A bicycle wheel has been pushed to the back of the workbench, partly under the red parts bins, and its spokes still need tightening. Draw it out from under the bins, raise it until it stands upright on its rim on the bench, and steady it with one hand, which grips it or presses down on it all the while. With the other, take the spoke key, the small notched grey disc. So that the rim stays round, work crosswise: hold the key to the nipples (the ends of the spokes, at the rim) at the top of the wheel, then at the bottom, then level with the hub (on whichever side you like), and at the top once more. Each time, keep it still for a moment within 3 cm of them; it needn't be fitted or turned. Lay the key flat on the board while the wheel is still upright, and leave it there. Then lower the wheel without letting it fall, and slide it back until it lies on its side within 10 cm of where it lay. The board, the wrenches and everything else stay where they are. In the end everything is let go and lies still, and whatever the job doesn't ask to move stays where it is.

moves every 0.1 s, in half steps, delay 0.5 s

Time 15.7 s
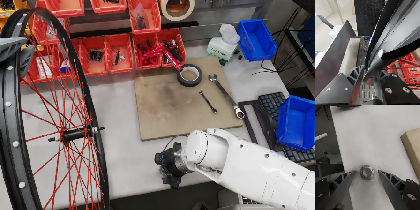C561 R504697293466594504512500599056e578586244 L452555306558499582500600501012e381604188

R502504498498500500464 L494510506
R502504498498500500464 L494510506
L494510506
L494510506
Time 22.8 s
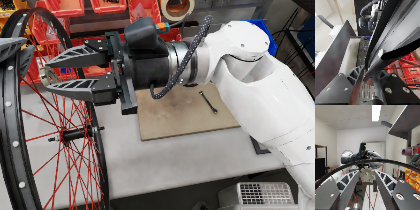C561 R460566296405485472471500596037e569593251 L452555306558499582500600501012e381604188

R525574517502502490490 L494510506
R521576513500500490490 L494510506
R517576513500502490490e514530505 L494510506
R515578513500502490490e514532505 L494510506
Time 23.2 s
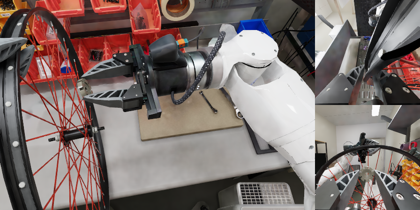C561 R467578300405491472472500596037e573596251 L452555306558499582500600501012e381604188

R516572509500500492490 L494510506
R512576509500500492490 L494510506
R510580508500500490490 L494510506
R510580506500500490490 L494510506
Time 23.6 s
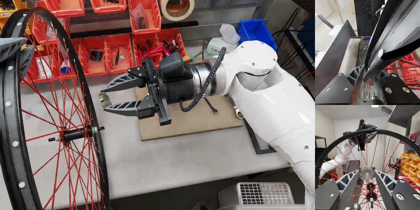C561 R471593302404498473473500596037e575600251 L452555306558499582500600501012e381604188

R508578504502502490490 L494510506
R504580504500502490490 L494510506
R504580502500500490490 L494510506
R500580500500500490490 L494510506
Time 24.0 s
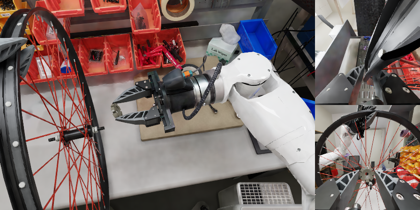C561 R474607304404504472472500596037e577605252 L452555306558499582500600501012e381604188

R498580498500500490490 L494510506
R498580498500500490490 L494510506
R496580498500500490490 L494510506
R490582496500500490490 L494510506
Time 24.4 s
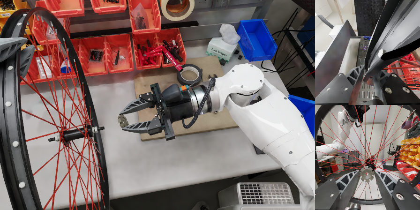C561 R475621305404510473473499596037e578608252 L452555306558499582500600501012e381604188

R488580493500500490490 L494510506
R486580491500500490490 L494510506
R485578489502498490490 L494510506
R485578487500498490490 L494510506
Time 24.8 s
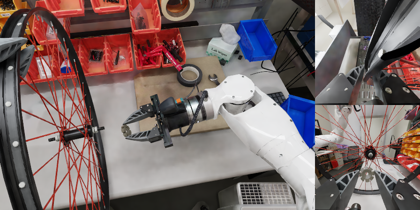C561 R475636304405517474473500596037e577611253 L452555306558499582500600501012e381604188

R481578487500500490490 L494510506
R479578487500500490490 L494510506
R479576485500498490490 L494510506
R475574485502498490490 L494510506
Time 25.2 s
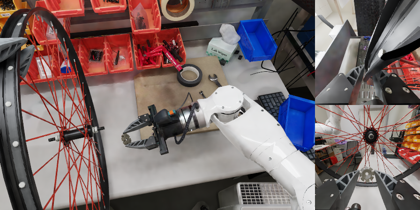C561 R472651303406523474473499596037e576614254 L452555306558499582500600501012e381604188

R471574485502500490490 L494510506
R469572480500500490490 L494510506
R467568478500498492490 L494510506
R467560480500498494490 L494510506
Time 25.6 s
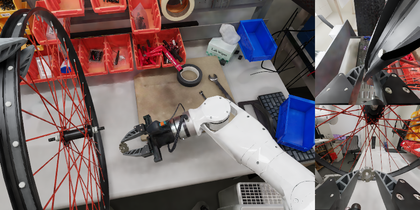C561 R469665301408529474473500596037e574617255 L452555306558499582500600501012e381604188

R471550485 L494510506
R477540489500500496490 L494510506
R484530493 L494510506
R486524493 L494510506
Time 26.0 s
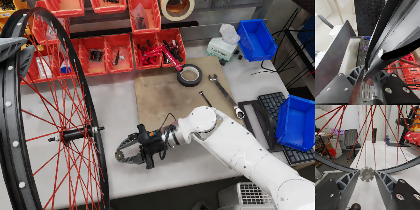C561 R463678299410535475473499596037e570620256 L452555306558499582500600501012e381604188

R486522495 L494510506
R486520493 L494510506
R488518495 L494510506
R490518496 L494510506
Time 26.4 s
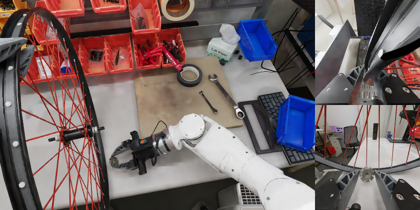C561 R458685297410537475473500596037e566623257 L452555306558499582500600501012e381604188

R492514498 L494510506
R492514496 L494510506
R490514498 L494510506
R494512498 L494510506
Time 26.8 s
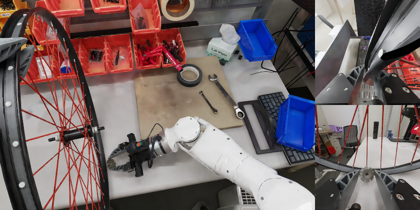C561 R455688296410537475473500596037e564625258 L452555306558499582500600501012e381604188

R498508498 L494510506
R502506500 L494510506
R502506500 L494510506
R502506500 L494510506
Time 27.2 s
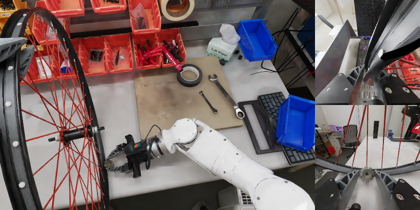C561 R453690295410537475473500596037e563625258 L452555306558499582500600501012e381604188

R502506500 L494510506
R500504498 L494510506
L494510506
L494510506
L494510506
L494510506
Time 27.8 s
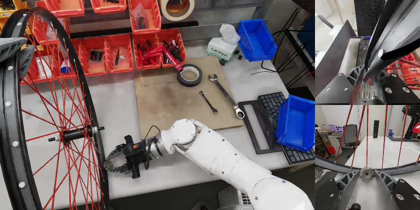C561 R453690295411537475473500596037e563626258 L452555306558499582500600501012e381604188

L494510506
L494510506
L494510506
L494510506
L494510506
L494510506
L494510506
L494510506
L494510506
L494510506
R519482487 L494510506
R537464474498500502490 L494510506
R554436459497500512490 L494510506
R561422447497502518490 L496510506
R559414437495502518490 L494510506
R553410433495502518490 L494510506
R543408430495502520490 L494510506
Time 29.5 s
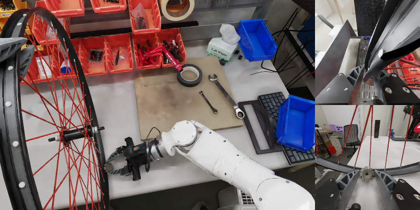C561 R455688291411537474472501596037e569623256 L452555306558499582500600501012e381604188

R540410428495502520490 L494510506
R532410425495500520490 L494510506
R526408423495500522490 L494510506
R518408423495502522490 L494510506
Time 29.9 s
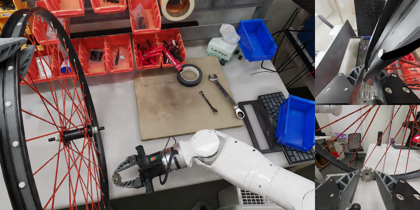C561 R466672278407525473472501596037e586617249 L452555306558499582500600501012e381604188

R512408420495502520490 L494510506
R500410418497502520490 L494510506
R490412415497502520490 L494510506
R485434435497500512490 L494510506
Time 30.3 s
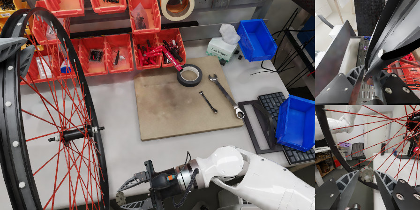C561 R472654262405511472472501596037e600614238 L452555306558499582500600501012e381604188

R484456455 L494510506
R487476477 L494510506
R491484486 L494510506
R496492496 L494510506
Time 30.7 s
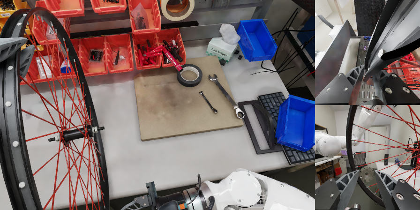C561 R472637245404497473473501596037e608614229 L452555306558499582500600501012e381604188

R500494498 L494510506
R500496502 L494510506
R500496502 L494510506
L494510506
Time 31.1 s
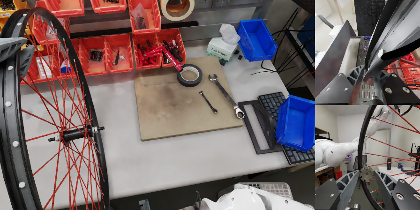C561 R469632238404495473473501596037e610613226 L452555306558499582500600501012e381604188

L494510506
L494510506
L494510506
L494510506
L494510506
L494510506
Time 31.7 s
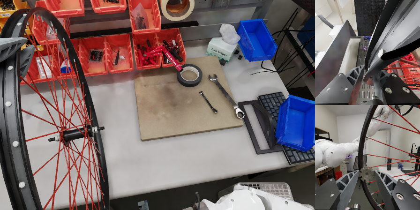C561 R469631238404495473473501596037e610613226 L452555306558499582500600501012e381604188

L494510506
L494510506
L494510506
L494510506
L494510506
L494510506
L494510506
L494510506
L494510506
L494510506
R509480520 L494510506
R516460539 L494510506
R517434565502502502490 L494510506
R514418577502500504490 L494510506
R506410582502500506490 L494510506
R500412582 L494510506
R492412578502500504490 L494510506
R488408576502500506490 L494510506
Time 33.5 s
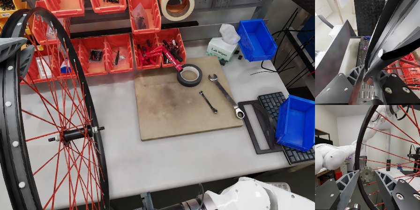C561 R472624245404494473473502596037e609610227 L452555306558499582500600501012e381604188

R480410573500500504490 L496510506
R476410573500500504490 L494510506
R470410571500500504490 L494510506
R465410570500500504490 L494510506
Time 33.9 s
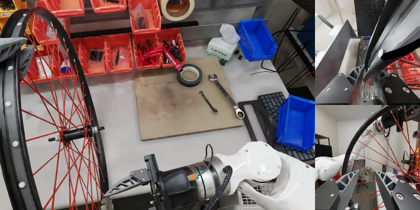C561 R473605262404491473473501596037e604605232 L452555306558499582500600501012e381604188

R457410566500500506490 L494510506
R451412564 L494510506
R439418557500500504490 L494510506
R431418551 L496510506
